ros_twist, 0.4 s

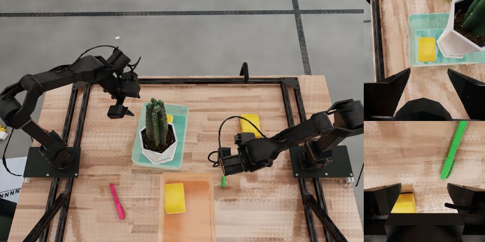R 14 -201 54, 41 6 -91, 1 100 7, 78. L 186 190 132, -10 -44 -89, -98 19 1, 76. Camera -317 -10 1010, 45 2 -90, 1 -100 -2

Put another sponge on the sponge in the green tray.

right_twist: {linear: {x: 0.132, y: -0.145, z: 0.025}, angular: {x: -0.18, y: -1.02, z: 0.11}}
right_gripper: {position: 0.080}
left_twist: {linear: {x: -0.177, y: 0.097, z: 0.001}, angular: {x: 0.35, y: 0.36, z: 0.55}}
left_gripper: {position: 0.080}
